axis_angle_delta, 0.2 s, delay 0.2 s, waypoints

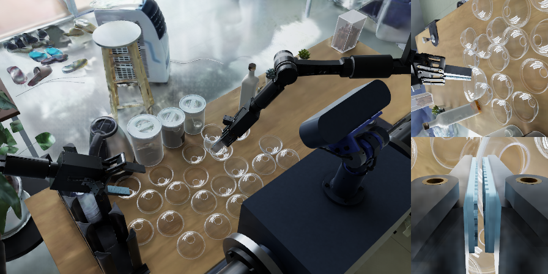R 464 -119 203, 29 48 -83, 61 -76 -22, 3. L 410 201 348, -31 -78 -55, 19 51 -84, 84. Camera -120 393 1114, 53 -42 -74, -62 -79 0

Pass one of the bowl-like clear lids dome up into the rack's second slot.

right position: 0.2 2.2 1.0; rotation: 0.89 0.33 -0.31 7.5; gripper: 0.3
left position: 1.1 -1.3 -0.8; rotation: -0.08 0.85 0.52 17.5
